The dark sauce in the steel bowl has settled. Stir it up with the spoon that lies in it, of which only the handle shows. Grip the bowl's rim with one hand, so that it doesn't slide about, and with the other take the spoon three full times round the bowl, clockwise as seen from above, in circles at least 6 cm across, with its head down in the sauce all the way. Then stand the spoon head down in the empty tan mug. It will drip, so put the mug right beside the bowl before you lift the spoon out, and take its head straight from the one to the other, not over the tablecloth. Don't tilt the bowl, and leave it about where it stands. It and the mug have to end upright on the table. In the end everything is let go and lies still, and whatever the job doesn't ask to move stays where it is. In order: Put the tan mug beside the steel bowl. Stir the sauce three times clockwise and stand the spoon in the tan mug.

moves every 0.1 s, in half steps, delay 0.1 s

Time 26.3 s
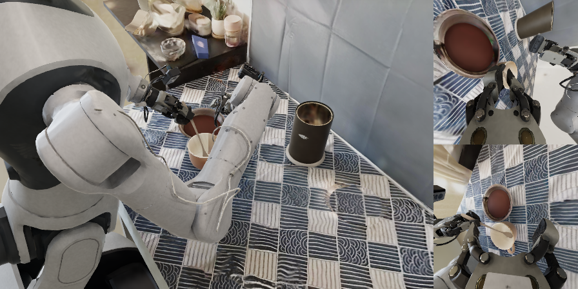C545 R509701484476575562584548475120e491670370 L482710485585552494545422456002e355666457

L500506504500500500540
L502500502500500500540
L500500502500500500525
L500502502500500500513
hold
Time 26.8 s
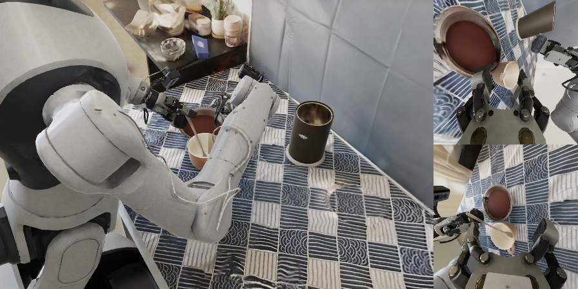C545 R509701484476575562584548475120e491670370 L482711485585552494545422456057e354666457

hold
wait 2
L488492501
L476486502
L450472503
L430462503
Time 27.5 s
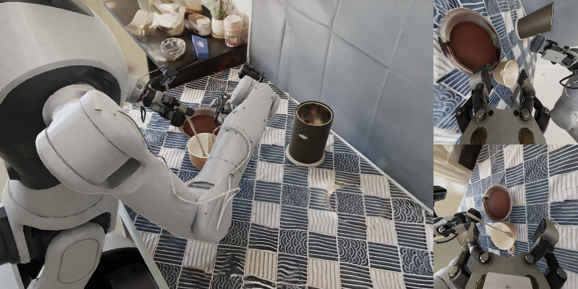C545 R509701484476575562584548475120e491670370 L477708486585552494544422456057e350662456

L420456504
L414456504
L415458506
L419462506
L454480503e474462474
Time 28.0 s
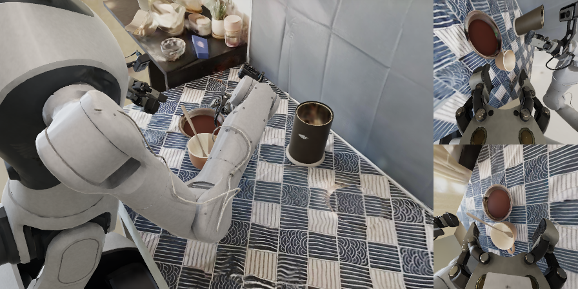C545 R509701484476575562584548475120e491670370 L457696487586551494544421456057e337650451

L484498499e495490486
hold
hold
hold
hold
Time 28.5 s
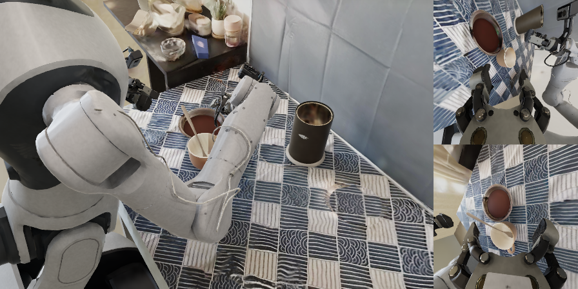C545 R509701484476575562584548475120e491670370 L455695487585552494545422456057e334647449

hold
hold
hold
hold
hold
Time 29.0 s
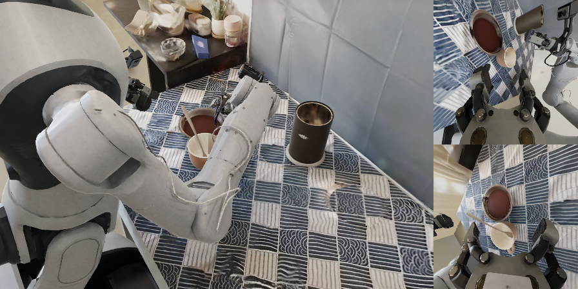C545 R509701484476575562584548475120e491670370 L455695487585552494545422456057e334646449

hold
hold
hold
hold
hold
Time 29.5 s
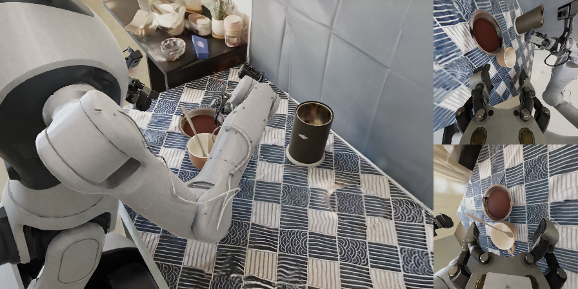C545 R509701484476575562584548475120e491670370 L455695487585552494545422456057e334646449

done
